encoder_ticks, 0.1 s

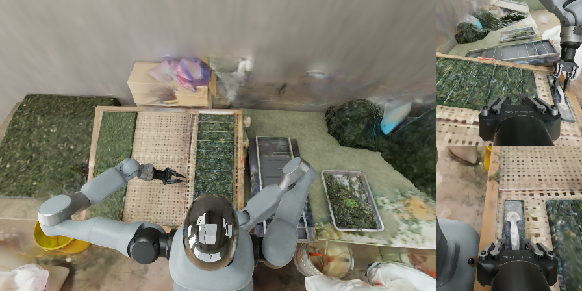R joints 19 67 -116 131 63 -21 41, 214 26 56, 24 53 -82, 96 1 29, 35. L joints 120 8 -54 -106 -53 -13 48, 379 180 231, 12 -83 -54, -99 -5 -14, 19. Camera -128 -16 1388, 54 2 -84, 5 -100 1
2262,2808,728,3539,2770,1808,2509,35,3408,2141,1428,841,1448,1896,2590,19

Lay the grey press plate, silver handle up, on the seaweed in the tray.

2256,2818,725,3532,2775,1818,2522,0,3408,2141,1428,841,1448,1896,2590,20
